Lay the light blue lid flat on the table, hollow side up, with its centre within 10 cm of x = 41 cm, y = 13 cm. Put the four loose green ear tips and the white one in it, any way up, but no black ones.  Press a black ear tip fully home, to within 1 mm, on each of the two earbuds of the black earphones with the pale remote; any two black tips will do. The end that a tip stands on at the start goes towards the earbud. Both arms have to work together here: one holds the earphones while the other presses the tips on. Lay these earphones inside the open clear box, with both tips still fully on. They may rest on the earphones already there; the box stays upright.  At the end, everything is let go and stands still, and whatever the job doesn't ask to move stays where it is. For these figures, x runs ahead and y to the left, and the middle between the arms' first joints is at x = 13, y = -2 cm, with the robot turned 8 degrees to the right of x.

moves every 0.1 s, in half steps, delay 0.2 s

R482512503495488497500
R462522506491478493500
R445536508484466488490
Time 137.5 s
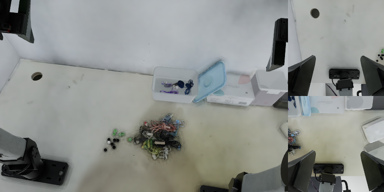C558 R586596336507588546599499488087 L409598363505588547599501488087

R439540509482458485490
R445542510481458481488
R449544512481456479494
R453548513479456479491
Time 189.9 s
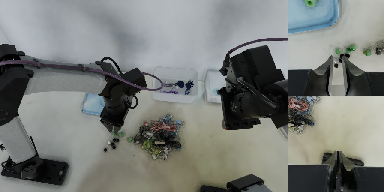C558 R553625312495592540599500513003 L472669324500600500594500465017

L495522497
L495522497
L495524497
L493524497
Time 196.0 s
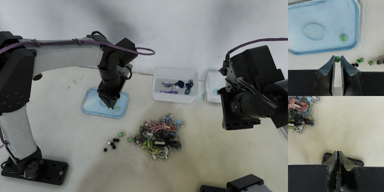C558 R553625312495592540599500513003 L468663346501600502595499468010

L490532514495504505491
L493538507494504503491
L495538507496504503491
L497540507
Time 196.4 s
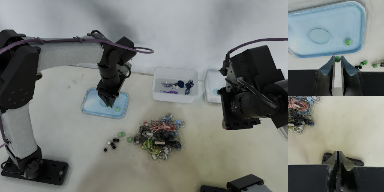C558 R553625312495592540599500513003 L467665348500600501594500467010

L497544507
L497546507
L495546505
L492546501
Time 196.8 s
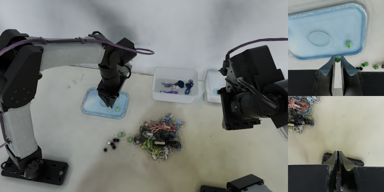C558 R553625312495592540599500513003 L467666349500600500594500466010

L492542499
L492540499
L492538499496502503514
L492538499494502503507
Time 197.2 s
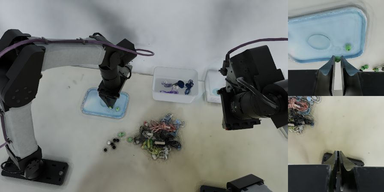C558 R553625312495592540599500513003 L467668349500600501594500466010

L492536499494502503505
L492536497494502503500
L493528497
L498516498
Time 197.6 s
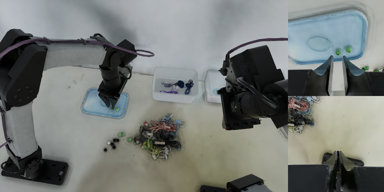C558 R553625312495592540599500513003 L467670349499600500594501466017

L498510500
L498510500
L498508498
hold
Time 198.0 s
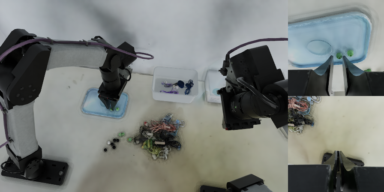C558 R553625312495592540599500513003 L466672349499600499594500465017

L502496500
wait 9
L502476500
L502454500
L503446495
L505442491
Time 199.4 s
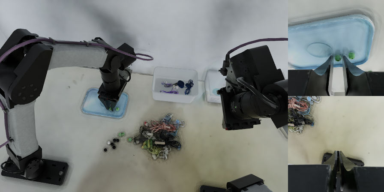C558 R553625312495592540599500513003 L466672349499600498594501465017

L507448481502508500500
L511450476502516498500
L523452462503530495500
L531456451505542495500
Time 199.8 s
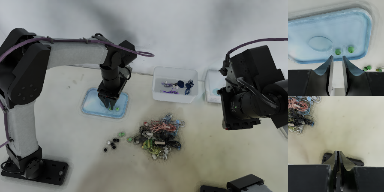C558 R553625312495592539599500513003 L466669348497600496593501463017

L536460440505550495500
L535466434503552495500
L526472431502552498500
L522476432500552500500
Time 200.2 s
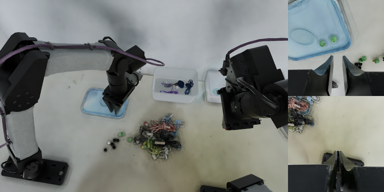C558 R553625312495592539599500513003 L474666340499600499582500443017

L520476430500552500500
L519476435500548500500
L509476452500536500500
L503478465500530500500
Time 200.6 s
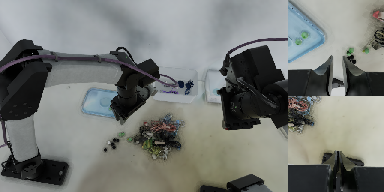C558 R553625312495592539599500513003 L480665330498600499564500423017

L500482472502526498500
L499488478502520498500
L499492480502514498500
L498498486502508498500
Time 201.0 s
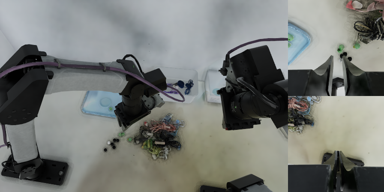C558 R553625312495592539599500513003 L481666326497600499553500415017

L499502492501504496500
L499506496503504495500
L504510497503504493500
L506512499503504493500
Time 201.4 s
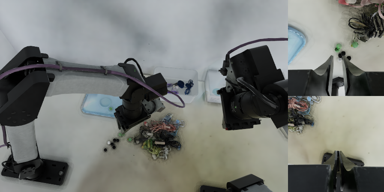C558 R553625312495592539599500513003 L480667324496600498551500414017

L508512499503502493500
L508508499503502493500
L506504497
L504502497
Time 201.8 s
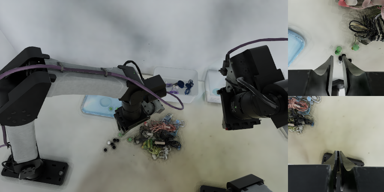C558 R553625312495592539599500513003 L480669324497600499551500414017

L504500497
L504500497
L503500495
L503498495
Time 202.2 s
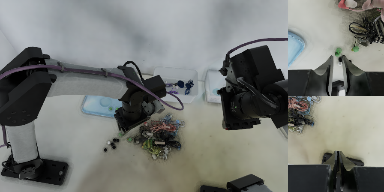C558 R553625312495592539599500513003 L481669324497600499551500414017

L504496497
L504494501
L502494502
L502494502
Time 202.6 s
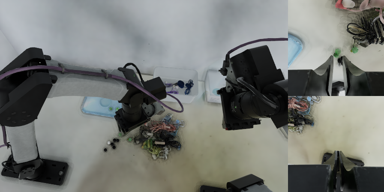C558 R553625312495592539599500513003 L481670324498600499550500414017

L500494502
L502494500
L500494500
hold
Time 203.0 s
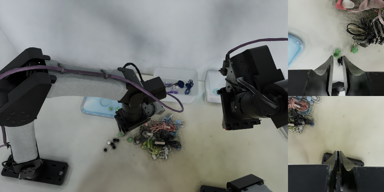C558 R553625312495592539599500513003 L481669324498600499550500414017

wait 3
L498508498
L496516499
L496518499
L500516500
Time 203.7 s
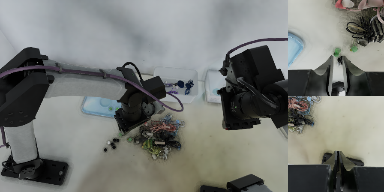C558 R553625312495592539599500513003 L481669324499600499550500414017

L504514501
L505516503
L504518501
L502518502
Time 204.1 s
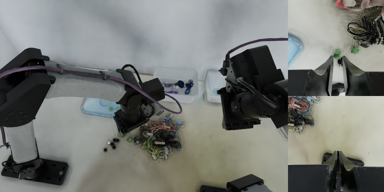C558 R553625312495592539599500513003 L480671323499600500550500414017

L502518502
L500520500
L500522500
L500524500
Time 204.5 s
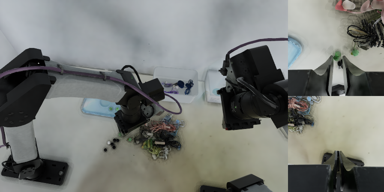C558 R553625312495592539599500513003 L481672324500600500550500414017

L500522500
L498520500
L498520498497500507500
L498518498497500507500
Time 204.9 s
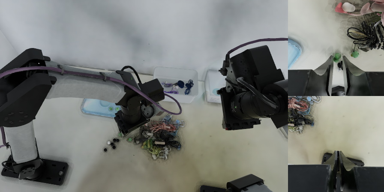C558 R553625312495592539599500513003 L481672324501600501550500414017

L498518498497500507500
L498516500
L500510500
L500508500
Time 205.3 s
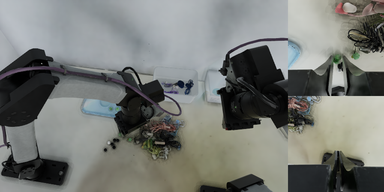C558 R553625312495592539599500513003 L480673324499600500550500414017

L500508500
L500508500
L500508500
L500508500
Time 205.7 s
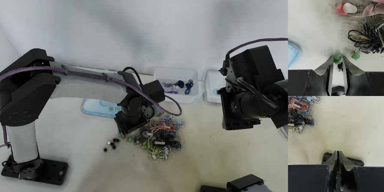C558 R553625312495592539599500513003 L480673324499600500550500414017

L500508500
L500508500
L500508500
L500508500
L500504500
L500500500
L500500500500500500483
L500500500500500500483
L500502502500500500490
L500500502500500500490
L500502502500500500490
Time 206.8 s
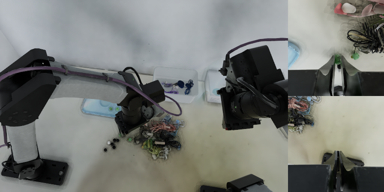C558 R553625312495592539599500513003 L481673323499600499550500413010

L500488502
L500474502
L500458502
L500442500
L496448499
L492458497
L489466496
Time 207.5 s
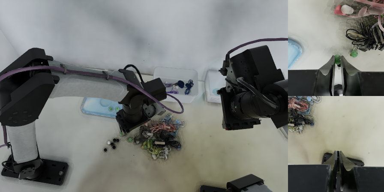C558 R553625312495592539599500513003 L482671324499600499550500413010

L493468497
L496468499
L496468499
L498470500
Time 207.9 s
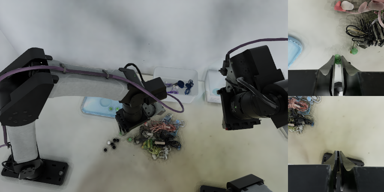C558 R553625312495592539599500513003 L481670324497600499550500413010

L502474500
L502484502
hold
hold
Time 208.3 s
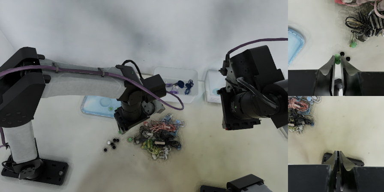C558 R553625312495592539599500513003 L481666324499600499550500413010

hold
hold
hold
hold
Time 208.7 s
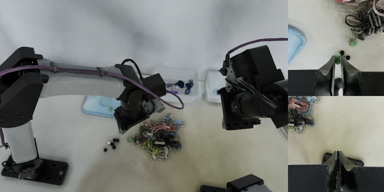C558 R553625312495592539599500513003 L481666323499600499550500413010

hold
hold
hold
hold
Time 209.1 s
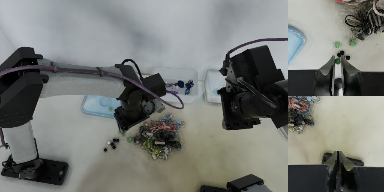C558 R553625312495592539599500513003 L481666323499600499550500413010

L488504516500492500490
L476502532500482500490
L459502552500470502490
L447502568500462502490
L455502551500468502490
L453502549500468500490
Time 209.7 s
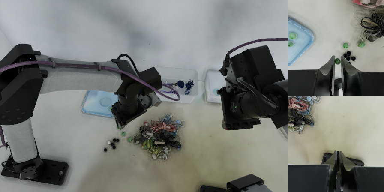C558 R553625312495592539599500513003 L477666331499600499559500419010

L449502550500464502490
L457502541500468502490
L452500547500464502490
L456500545500466502490
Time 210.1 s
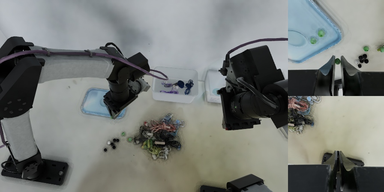C558 R553625312495592539599500513003 L470666340499600499572500430010

L458500545500468500490
L463502540500470502490
L474506532500474500490
L485512522500482502490
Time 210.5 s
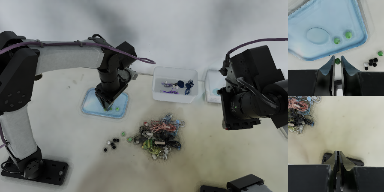C558 R553625312495592539599500513003 L463666347499600499581500442010

L490516518500486502490
L496524515500490502490
L498530512500492502490
L498536512500492502490
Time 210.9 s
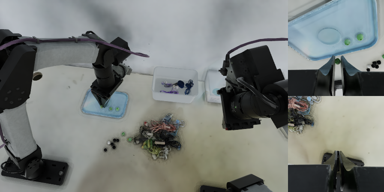C558 R553625312495592539599500513003 L461666349499600499584500446010

L497540510500492500490
L497542508500492502490
L495540505498494502490
L494540501498494502490
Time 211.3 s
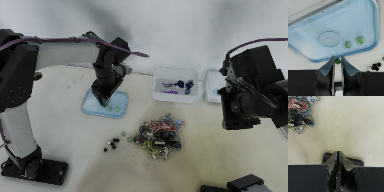C558 R553625312495592539599500513003 L461667350500600500585500447010

L494536499496494503490
L492534499496494503490
L494532501496494503514
L494530499496494503507
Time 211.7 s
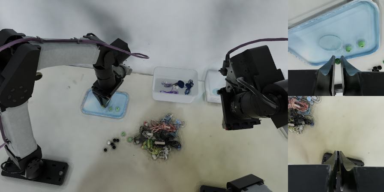C558 R553625312495592539599500513003 L461668351500600500585500447010

L494530499496494503505
L494528499496494503500
L493524497496494503500
L496514499
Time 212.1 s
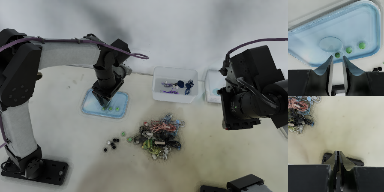C558 R553625312495592539599500513003 L461670351500600499585500448017

L500506500
hold
hold
hold
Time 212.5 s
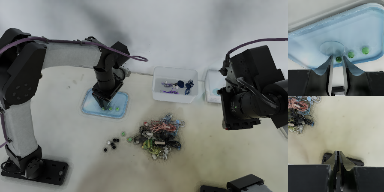C558 R553625312495592539599500513003 L460672351499600499586500449017

hold
L500478498
L500456498
L501448494
L505440493
L512442486502508500500
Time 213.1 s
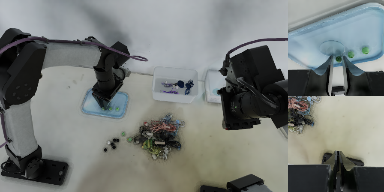C558 R553625312495592539599500513003 L460671350498600498586500450017

L519444479504514497500
L535446461504526497500
L552448444505536495500
L547454447506534497500
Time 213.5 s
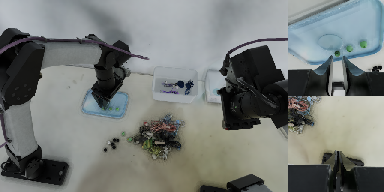C558 R553625312495592539599500513003 L462669348497600496585500447017

L546458443504538497500
L542460439504540497500
L537462446504536497500
L540462442504538497500
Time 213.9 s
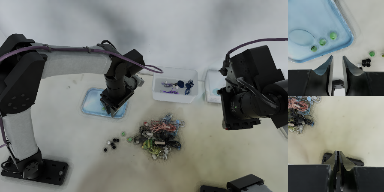C558 R553625312495592539599500513003 L470667339497600498574500433017

L538462444504538497500
L537462446504536497500
L527462464504528497500
L523464476503522495500
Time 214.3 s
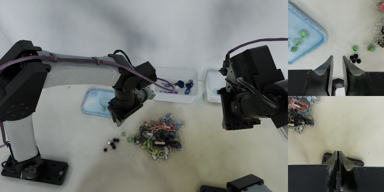C558 R553625312495592539599500513003 L477667329497600498561500421017

L522466483503522495500
L518474485503518495500
L516480487503516495500
L513488492504512497500
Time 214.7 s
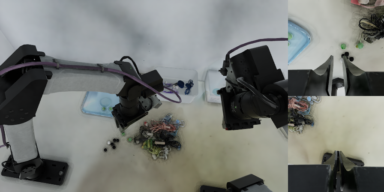C558 R553625312495592539599500513003 L479667326497600498555500417017

L512494496504510497500
L510500499502508498500
L510506499504508497500
L508510499502508498500
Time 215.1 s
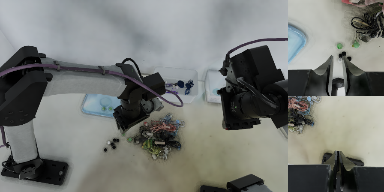C558 R553625312495592539599500513003 L480667324497600498553500415017

L506516497502508498500
L506512497502508500500
L506506497502508500500
L506500497502508498500
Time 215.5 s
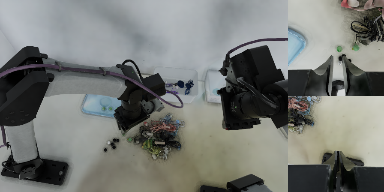C558 R553625312495592539599500513003 L480668325498600499553500415017

L506498497502508498500
L506498497502508500500
L504496497502506500500
L502496500
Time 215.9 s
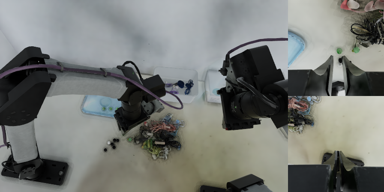C558 R553625312495592539599500513003 L481669324498600499552500415017

L502496502
L501496504
L501496504
L500496502
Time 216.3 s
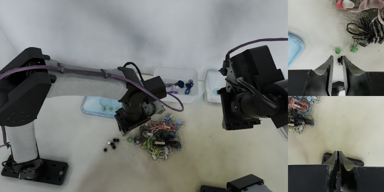C558 R553625312495592539599500513003 L481669324498600499550500414017

L502496502
L502496502
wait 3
L502504500
L502512498
L502514498
L502518498
L500522498
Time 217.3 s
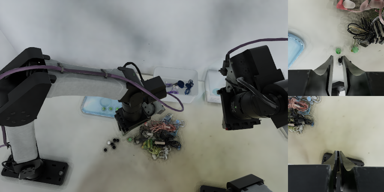C558 R553625312495592539599500513003 L481669324498600500550501413017

L498524498
L493526497
L491528495
L489530494
